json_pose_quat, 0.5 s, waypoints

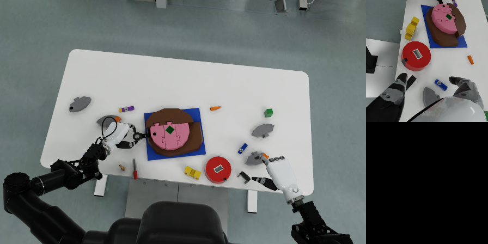R 297 -282 177, 26 64 -72, 94 0 34, 61, tips 20 115 191, 22 191 203, -4 127 155, -24 136 149, -45 144 144. L 413 186 43, 17 -72 -67, 97 23 0, 32, tips 10 104 200, 9 171 215, 23 124 157, 41 135 149, 59 146 140. Camera 66 -23 1223, 34 1 -94, 9 -100 2
{"right": {"position": [0.297, -0.282, 0.177], "rotation": [0.122, -0.615, -0.696, -0.351], "gripper": 0.061, "thumb": [0.020, 0.115, 0.191], "index": [0.022, 0.191, 0.203], "middle": [-0.004, 0.127, 0.155], "ring": [-0.024, 0.136, 0.149], "little": [-0.045, 0.144, 0.144]}, "left": {"position": [0.413, 0.186, 0.043], "rotation": [0.319, 0.567, 0.717, -0.252], "gripper": 0.032, "thumb": [0.010, 0.104, 0.200], "index": [0.009, 0.171, 0.215], "middle": [0.023, 0.124, 0.157], "ring": [0.041, 0.135, 0.149], "little": [0.059, 0.146, 0.140]}}

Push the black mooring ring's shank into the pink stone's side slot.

{"right": {"gripper": 0.064, "thumb": [0.019, 0.116, 0.191], "index": [0.021, 0.190, 0.203]}, "left": {"position": [0.416, 0.171, 0.042], "rotation": [0.321, 0.568, 0.713, -0.257], "gripper": 0.000}}
